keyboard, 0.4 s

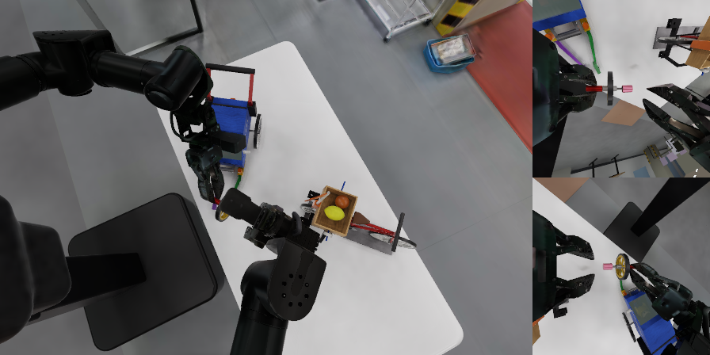R -34 708 59, -30 94 17, 48 0 88, 37. L -152 756 129, 9 71 -70, -47 -59 -66, 16. Camera 899, 0 97 24, 100 0 0

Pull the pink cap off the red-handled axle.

L> d11 f7 s7 k1 e1 j1 x16
